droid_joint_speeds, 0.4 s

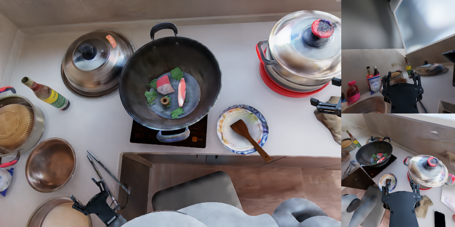R joints -66 43 105 -124 51 61 70, 250 -420 327, 74 32 -59, 38 -92 -1, 70. L joints 52 26 17 -117 35 -32 71, 244 287 163, 82 31 48, 45 -87 -21, 70. Camera 138 -55 873, 33 1 -94, -31 -94 -12

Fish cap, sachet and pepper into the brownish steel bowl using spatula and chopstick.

[0.00, 0.00, 0.00, 0.00, 0.00, 0.00, 0.00, 0.00, 0.47, -0.34, 0.27, 0.50, 0.40, 0.48, 0.04, 0.00]
